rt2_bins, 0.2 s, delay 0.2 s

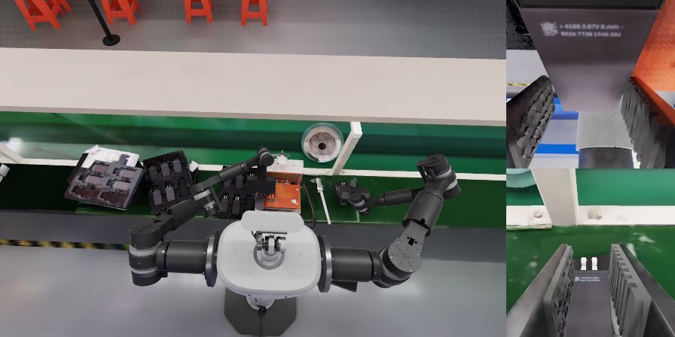R 521 -461 88, 79 -2 -61, -2 -100 1, 21. L 376 30 134, -53 2 -85, -3 -100 0, 41. Camera -175 31 1445, 49 3 -87, 5 -100 -1

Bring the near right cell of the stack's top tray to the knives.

0 128 128 128 128 128 128 191 128 129 127 128 128 128 166
